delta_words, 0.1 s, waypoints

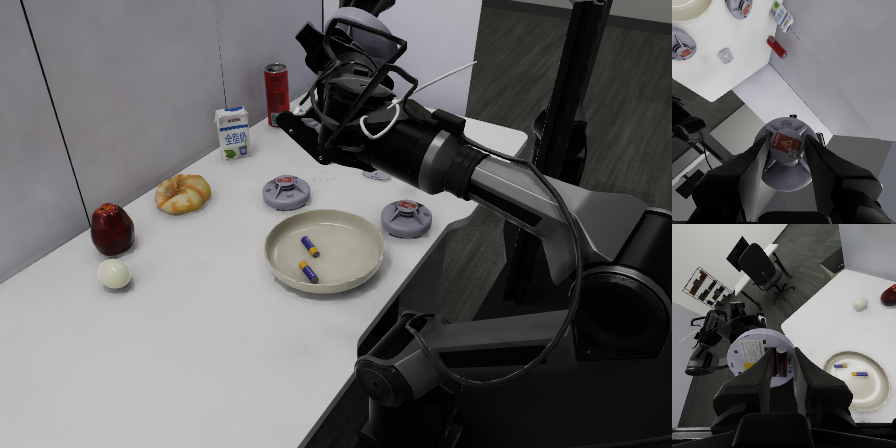R 12 236 725, -48 48 -74, -46 58 67, 22. L 14 256 662, -1 13 99, -72 -69 9, 44. Camera 651, 0 60 80, 100 1 0

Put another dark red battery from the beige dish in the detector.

R right 6 up 6 away 5 tipaway 0 close 1 L cw 1 tipleft 1 close 23
